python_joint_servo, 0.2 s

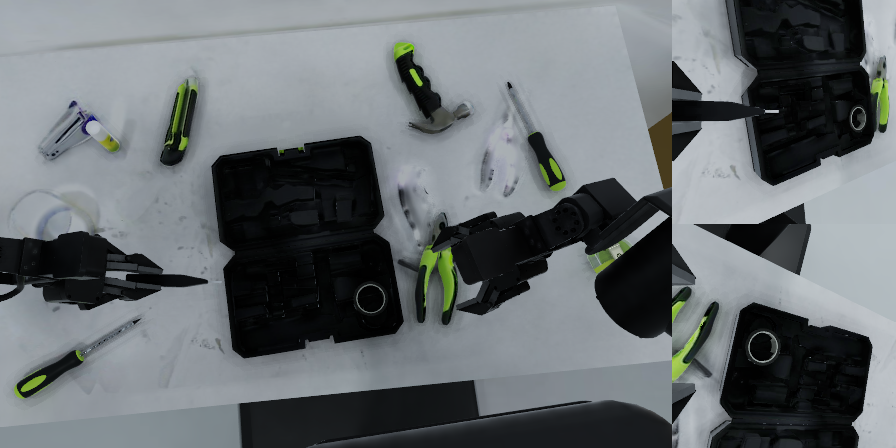R joints 3 -52 29 -135 16 31 73, 238 -121 122, -13 51 -85, 96 27 1, 73. L joints 20 69 -5 -109 9 -2 -65, 277 282 105, -7 -61 -79, -99 12 0, 16. Camera 157 40 835, 23 -2 -97, -10 -99 0
right.servo_j([0.054, -0.907, 0.508, -2.353, 0.273, 0.550, 1.272])
right.gripper.move(0.073)
left.servo_j([0.354, 1.198, -0.095, -1.899, 0.156, -0.040, -1.132])
left.gripper.move(0.016)

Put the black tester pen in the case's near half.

right.servo_j([0.212, -1.065, 0.281, -2.251, 0.103, 0.314, 1.218])
right.gripper.move(0.074)
left.servo_j([0.387, 1.166, -0.097, -2.113, 0.157, 0.232, -1.015])
left.gripper.move(0.000)
